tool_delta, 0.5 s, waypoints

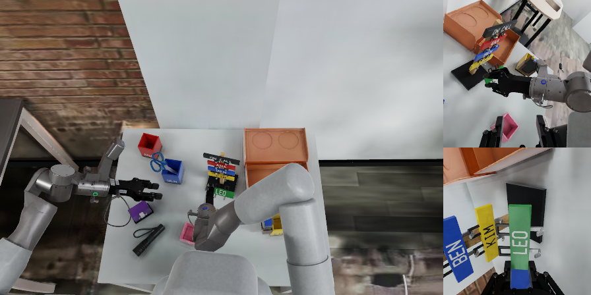R -43 1118 392, -2 68 73, -22 71 -67, 24. L -196 945 328, 88 46 6, 34 -55 -76, 47. Camera 1214, 0 89 45, 100 0 0

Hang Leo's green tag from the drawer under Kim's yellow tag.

R494505522500501495476 L500500500500500500501
